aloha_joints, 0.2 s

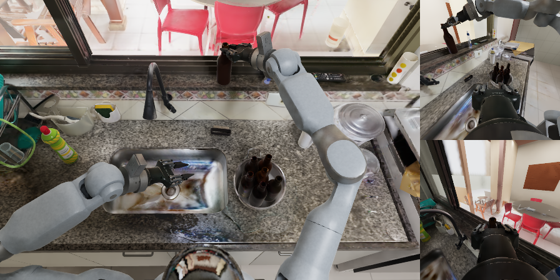R joints -134 -67 99 46 104 -27 -21, 844 -78 463, 73 56 -38, 61 -79 0, 27. L joints 99 14 -75 -132 -104 38 8, 391 53 324, 40 -72 -57, -86 -50 2, 40. Camera 0 -4 1151, 52 -2 -85, -1 -100 1
[1.732, 0.247, -1.312, -2.295, -1.817, 0.657, 0.142, 0.40, -2.339, -1.176, 1.734, 0.805, 1.814, -0.478, -0.366, 0.26]

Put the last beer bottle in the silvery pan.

[1.732, 0.247, -1.312, -2.295, -1.817, 0.657, 0.142, 0.40, -2.262, -1.083, 1.679, 0.946, 1.860, -0.470, -0.346, 0.00]
